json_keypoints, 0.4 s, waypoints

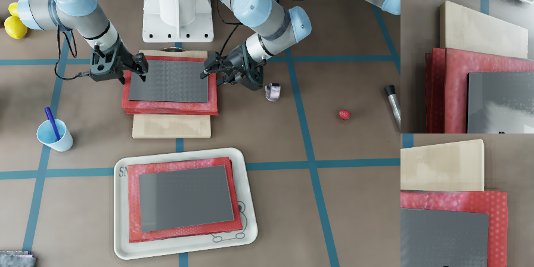R 325 -142 62, 1 26 -97, -5 -97 -26, 66. L 337 96 71, -4 -63 -77, -4 -77 63, 61. Camera 850 2 799, -41 7 -91, 6 100 5
{"right": {"points": [323.6, -172.2, 178.0, 327.6, -100.2, 72.9, 323.0, -183.0, 51.0]}, "left": {"points": [341.7, 171.6, 163.6, 335.6, 64.4, 96.4, 338.5, 126.8, 45.2]}}

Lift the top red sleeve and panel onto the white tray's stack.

{"right": {"points": [343.7, -169.2, 187.7, 347.7, -96.6, 83.2, 343.4, -178.8, 60.8]}, "left": {"points": [361.4, 171.5, 172.7, 355.3, 63.9, 106.6, 358.7, 125.1, 55.1]}}
